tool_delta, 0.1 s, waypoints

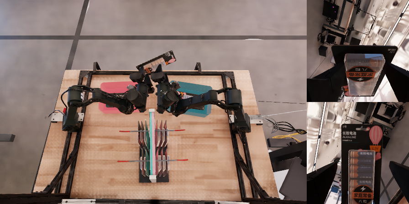R 34 767 528, 1 -4 100, 36 93 4, 79. L -56 798 548, 10 -7 99, -35 -94 -4, 56. Camera 1026, -1 91 42, 100 1 0

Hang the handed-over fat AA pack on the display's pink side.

R496500507500500500501 L500500500500500501459
